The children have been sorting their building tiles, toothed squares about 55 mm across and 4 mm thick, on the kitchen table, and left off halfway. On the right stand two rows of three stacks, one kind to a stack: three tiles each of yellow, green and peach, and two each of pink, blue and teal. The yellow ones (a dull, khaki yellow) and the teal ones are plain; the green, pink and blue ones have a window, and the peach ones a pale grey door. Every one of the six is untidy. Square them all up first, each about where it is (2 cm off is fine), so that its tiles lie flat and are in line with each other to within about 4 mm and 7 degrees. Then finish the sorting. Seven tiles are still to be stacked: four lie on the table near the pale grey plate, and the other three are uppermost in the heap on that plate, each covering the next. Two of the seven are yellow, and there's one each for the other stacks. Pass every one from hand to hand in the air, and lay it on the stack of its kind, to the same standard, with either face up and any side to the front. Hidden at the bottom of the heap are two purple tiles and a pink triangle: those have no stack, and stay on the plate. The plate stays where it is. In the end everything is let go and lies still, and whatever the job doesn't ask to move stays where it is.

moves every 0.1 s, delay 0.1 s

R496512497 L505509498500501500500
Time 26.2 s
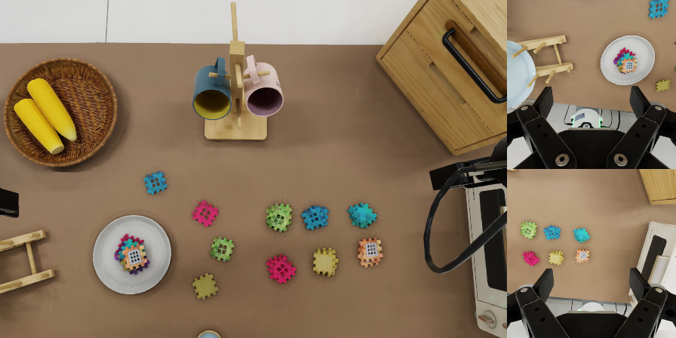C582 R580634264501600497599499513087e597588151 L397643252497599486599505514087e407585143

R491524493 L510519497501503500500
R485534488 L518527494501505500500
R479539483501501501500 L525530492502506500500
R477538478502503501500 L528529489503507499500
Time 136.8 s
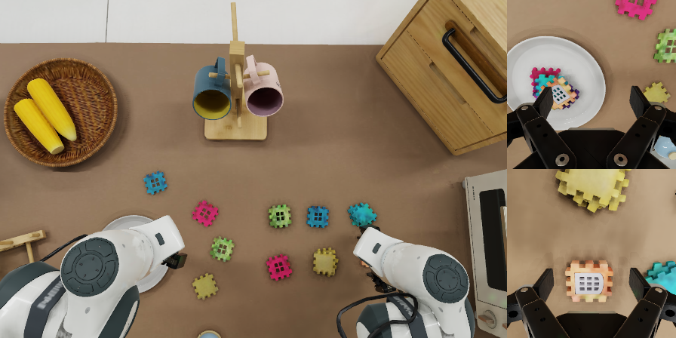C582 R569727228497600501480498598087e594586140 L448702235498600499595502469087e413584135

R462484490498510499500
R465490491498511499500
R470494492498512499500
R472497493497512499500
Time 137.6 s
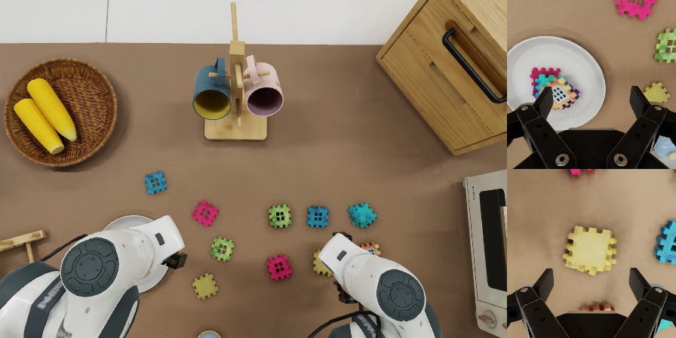C582 R551723224497600502496498600087e591586138 L448702235498600499595502469087e413584135

R486505499498509499500
R487505500498509499500
R490503502499507499500
R491504503499505499500
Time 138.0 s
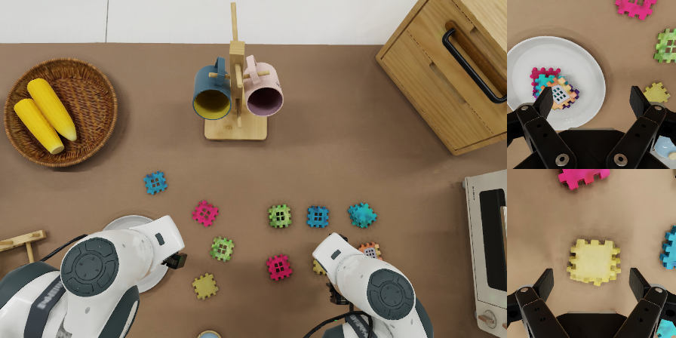C582 R548725223496600501503500600087e591586139 L448702235498600499595502469087e413584135

R492506503500503499500
R493506503
R494505503
R495503503
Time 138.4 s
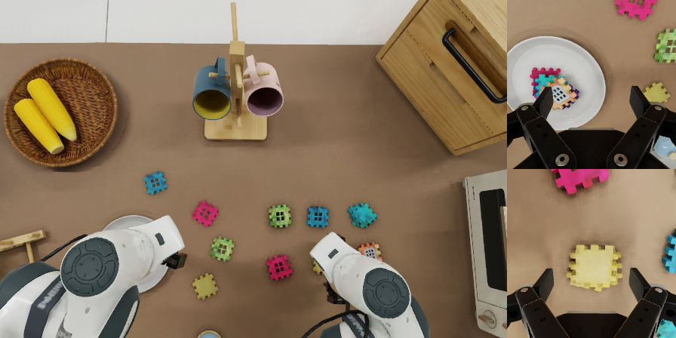C582 R547726223496600500504500600087e590587141 L448702235498600499595502469087e413584135

R495501503
R495500503
R496500503
R496500503
R496500503
R496500503
R496500503
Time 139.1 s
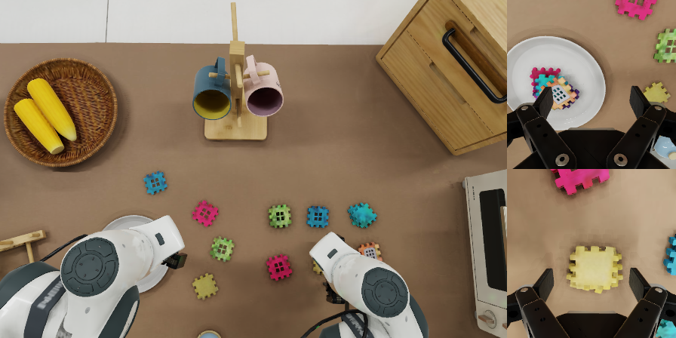C582 R547727223496600500505500600087e590587142 L448702235498600499595502469087e413584135

R496500503
R497500502
hold
hold
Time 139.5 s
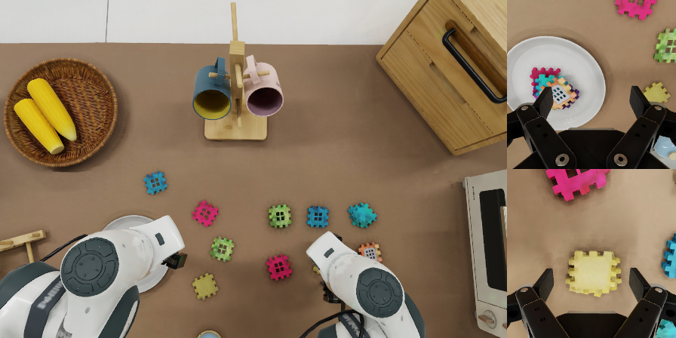C582 R545727223497600501506499600087e590587142 L448702235498600499595502469087e413584135

R502499501
R502499501
R502499501
hold
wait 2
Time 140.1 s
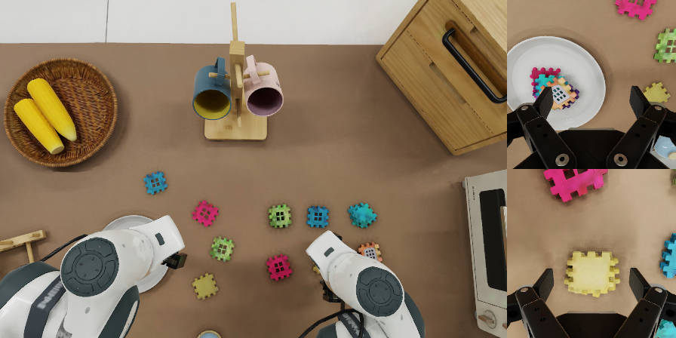C582 R545726224497600501506499600087e590587143 L448702235498600499595502469087e413584135

hold
hold
hold
hold
R501500499499500499460
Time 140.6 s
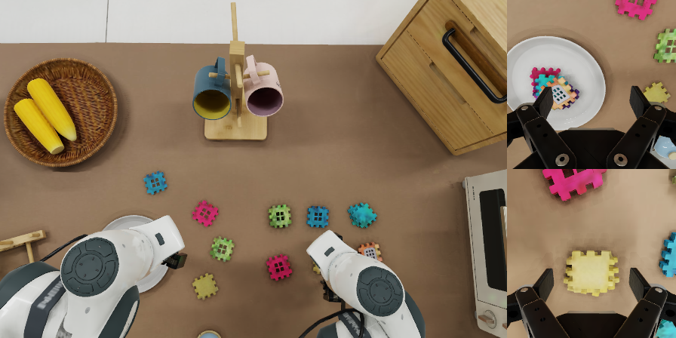C582 R545726224497600501506499600087e590587143 L448702235498600499595502469087e413584135

R500500499499500500460
R500500499499500500460
R500500500500500500474
R500500499500500500489
